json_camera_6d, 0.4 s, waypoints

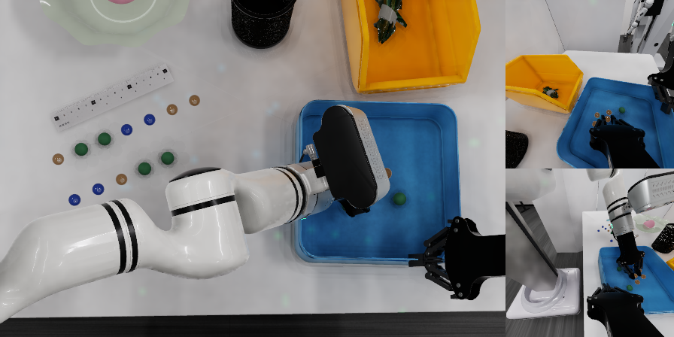R 192 107 801, -69 14 71, 2 -98 21, 3. L 144 5 856, 57 -10 82, 31 95 -9, 13. Camera 850, 3 -22 -98
{"right": {"position": [0.192, 0.107, 0.801], "rotation": [-0.721, -0.161, -0.674, 0.020, -0.977, 0.212], "gripper": 0.003}, "left": {"position": [0.144, 0.005, 0.856], "rotation": [0.766, -0.302, -0.568, 0.306, 0.948, -0.090], "gripper": 0.013}}

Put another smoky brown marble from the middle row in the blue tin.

{"right": {"position": [0.192, 0.107, 0.801], "rotation": [-0.721, -0.162, -0.674, 0.021, -0.977, 0.212], "gripper": 0.000}, "left": {"position": [0.146, 0.007, 0.855], "rotation": [0.763, -0.304, -0.570, 0.307, 0.947, -0.094], "gripper": 0.000}}
